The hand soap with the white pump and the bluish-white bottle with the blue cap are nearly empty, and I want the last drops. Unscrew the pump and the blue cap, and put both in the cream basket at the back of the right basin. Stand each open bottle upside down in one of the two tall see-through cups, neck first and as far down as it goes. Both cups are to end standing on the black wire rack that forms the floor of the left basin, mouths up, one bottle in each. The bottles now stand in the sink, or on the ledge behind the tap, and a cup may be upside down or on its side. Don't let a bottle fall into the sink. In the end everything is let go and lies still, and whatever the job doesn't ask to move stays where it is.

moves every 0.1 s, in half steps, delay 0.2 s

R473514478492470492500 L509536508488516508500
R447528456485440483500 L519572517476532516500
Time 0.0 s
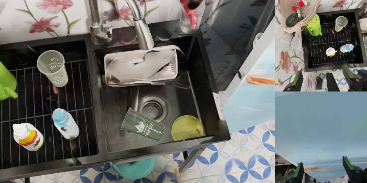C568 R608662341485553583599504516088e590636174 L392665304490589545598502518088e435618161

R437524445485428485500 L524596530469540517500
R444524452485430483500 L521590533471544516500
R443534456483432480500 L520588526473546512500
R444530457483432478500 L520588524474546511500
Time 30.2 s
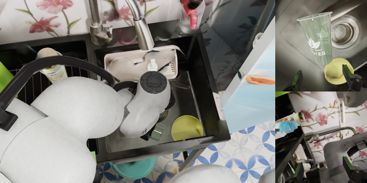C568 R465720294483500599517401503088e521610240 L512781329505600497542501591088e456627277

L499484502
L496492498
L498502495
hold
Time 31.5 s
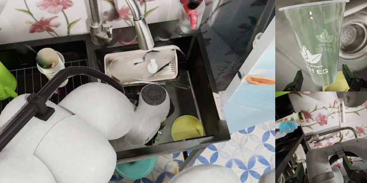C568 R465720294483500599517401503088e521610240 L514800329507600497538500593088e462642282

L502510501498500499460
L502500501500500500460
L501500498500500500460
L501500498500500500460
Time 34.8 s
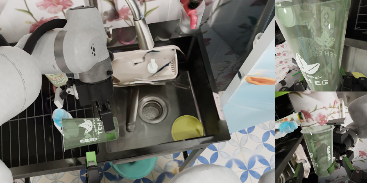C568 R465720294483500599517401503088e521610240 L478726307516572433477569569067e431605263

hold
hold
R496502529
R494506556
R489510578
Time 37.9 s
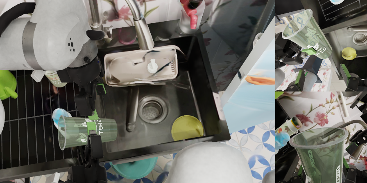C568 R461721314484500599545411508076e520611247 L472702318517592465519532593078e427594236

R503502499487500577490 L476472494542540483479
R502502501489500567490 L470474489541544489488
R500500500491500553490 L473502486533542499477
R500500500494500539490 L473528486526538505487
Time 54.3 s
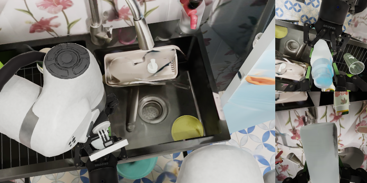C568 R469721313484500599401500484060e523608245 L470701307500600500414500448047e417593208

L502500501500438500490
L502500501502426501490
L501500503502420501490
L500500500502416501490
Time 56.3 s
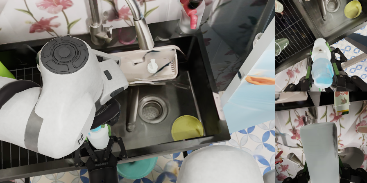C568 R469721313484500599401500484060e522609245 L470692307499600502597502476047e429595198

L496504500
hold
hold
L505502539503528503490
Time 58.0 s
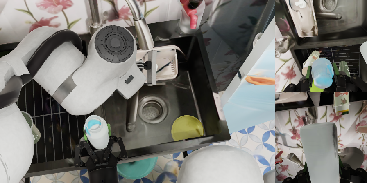C568 R469721313484500599401500484060e523608245 L474708345485595528499529404047e431594234

L500544552504562500490
L498544551503562497490
L509560551502562496490
L517576553501562498490
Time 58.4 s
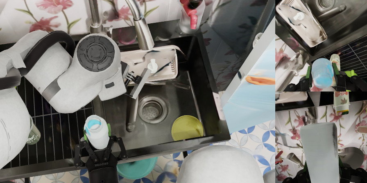C568 R469721313484500599401500484060e523608245 L474717356497593537454532417047e429597245

L532596553502556501490
L537604551504550502490
L543610542505542504490
L541610541505536504490
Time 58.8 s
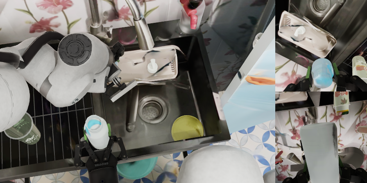C568 R469721313484500599401500484060e523608245 L478734366514592536423533445047e426606264

L540610539507530505490
L540610539505526504490
L535608541503518503490
L530604541503514503490
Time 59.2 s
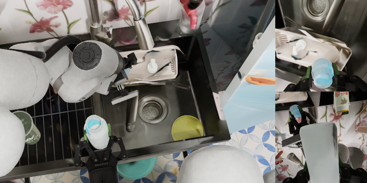C568 R469721313484500599401500484060e523608245 L486757373521592535411532468047e428623282

L523580534503508503490
L518562523
L507528514500500500515
L499512506500500500515
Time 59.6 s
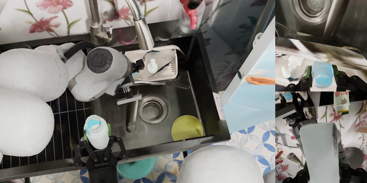C568 R469721313484500599401500484060e523608245 L492776380522591534408531476047e433640293

L500504500500502500515
L501504498500502500509
L501504498
L499504497
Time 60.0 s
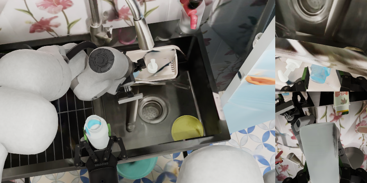C568 R469721313484500599401500484060e523608245 L493778381522591534408531477062e434643294

L501504498
L501504498
L501504498
L501504498
L501504498
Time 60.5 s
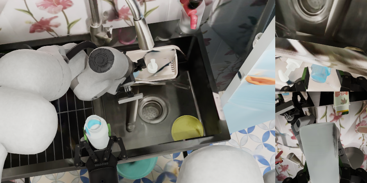C568 R469721313484500599401500484060e523608245 L493778381522591534408531477062e434643294

L499504497
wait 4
R500500500497500516490 L489460485499496502500
R500500500494500530490 L477420468498492504500
R500500500493500538490 L463384454496484505500
R500500500493500543490 L456386449493478506500
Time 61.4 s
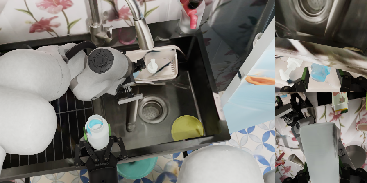C568 R469721313484500599402492484060e523608245 L492774380522591534408531475062e433639292

R502502501492500551490 L459396448492474508500
R500502500491500557490 L458398450492470508500
R500502500489500567490 L460392451492466509500
R500502500488500575490 L456394449490464509500
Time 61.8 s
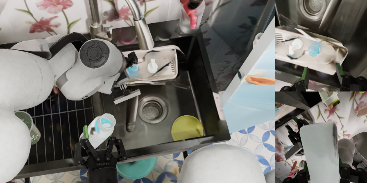C568 R469720313484500599411456486060e523608245 L483751371512593534413526459062e430617277

R500502500486500583490 L455396448490462509506
R500502500486500590490 L455396448490460509506
R500502500485500591490 L457396447489458511507
R502502501485500596490 L459396448488458508500
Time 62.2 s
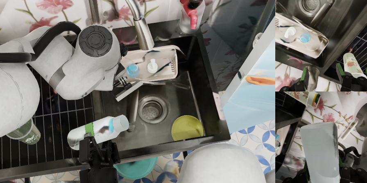C568 R469720313484500599453412493060e523608246 L474728361497596529427518434066e429602257

R502502501486500594490 L463398445489458506505
R500504500485500591490 L461398442491458505500
R500506500486498585490 L471406429493456501505
R500504500487500577490 L480412420493452495500
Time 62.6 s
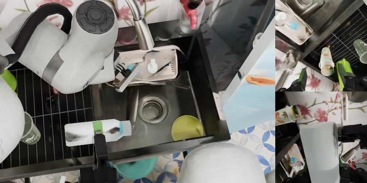C568 R469720313484500599524403504060e523608246 L464706350484597519451509413073e429595238

R502504501488500569490 L497440399494450484505
R500502500489500561490 L511462383494448478500
R500502500492500551490 L517482373490448476500
R500502500494500545490 L514484374488448477500
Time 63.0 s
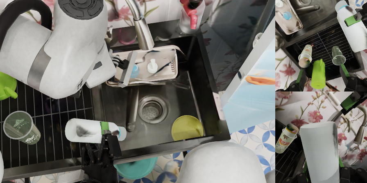C568 R469720313483500599576437513060e523608246 L462689329487599507492506401080e428593217

R501502498494500541490 L513522403489460480500
R501504498494500534490 L510562426493474486500
R502504501497500518490 L507554464497486492500
L506514492
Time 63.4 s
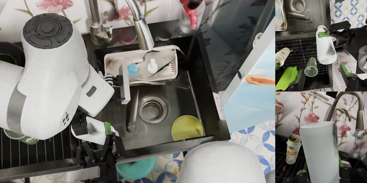C568 R469720313483500599591461515060e523608246 L464691309498600498520498402080e427594201

L504486502
L502496496
hold
hold
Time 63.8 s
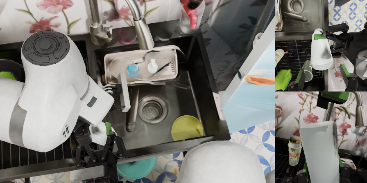C568 R469720313483500599593466516060e523608246 L464695307500600497524497403080e426594200

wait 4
L500528500
L498554499501500503500
L501564503
L503548503
L501520503500500500460
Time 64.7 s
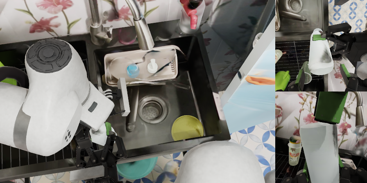C568 R469720313483500599593466516060e523608246 L464702306500600497524497403080e427594201

L499510502500500500460
L501502503500500500460
L501502503500500500460
L501502503500500500460
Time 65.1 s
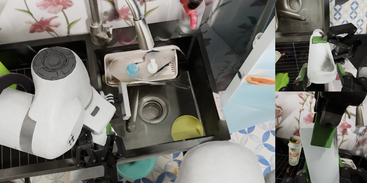C568 R469720313483500599593466516060e523608246 L464706306500600497524497403063e427594204

L501502503500500500460
L501502503500500500460
hold
hold
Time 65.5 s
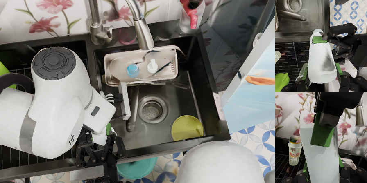C568 R469720313483500599593466516060e523608246 L464706306500600497524497403059e427594204

hold
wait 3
R499498497500500500528
R500498496500500500528
R500498496500500500528
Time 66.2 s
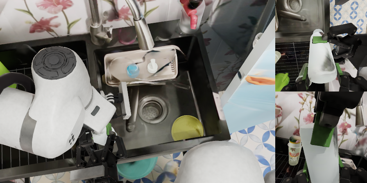C568 R469721313483500599593466516060e523608246 L464706306500600497524497403059e427594204

R503504497498502499520
R509506478498502499511 L494490525
R511506455 L487484551
R513506438 L462488579500502504490
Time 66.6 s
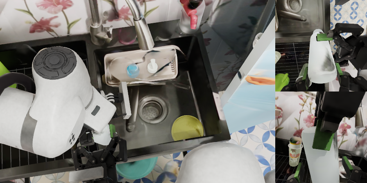C568 R469719312484499599593466515087e523608245 L464707307500600497524498403059e427593206

R516506442 L445498588501504509490
R511506470 L421514569502506516490
R506506492 L408530548503508519490
R504506506 L396532521503508519490
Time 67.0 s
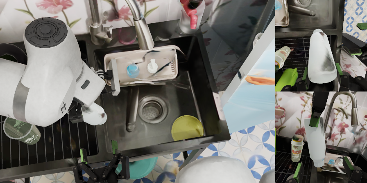C568 R470720301484499599593466515088e523608242 L455705323495600499523500403059e428592217

R503506503 L391526512503508519490
R502506501 L388504498500510520490
R502506501 L388488492498510519490
R502508501 L390470482496510516490
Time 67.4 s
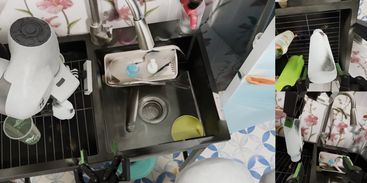C568 R471719300484499599593466515088e523608241 L433711327481598501517504401059e427592221

R502508501 L391466475491510516490
R501506503 L408496476493508512490
R501506503 L424526481495506511490
R501506503 L461530490498504506490
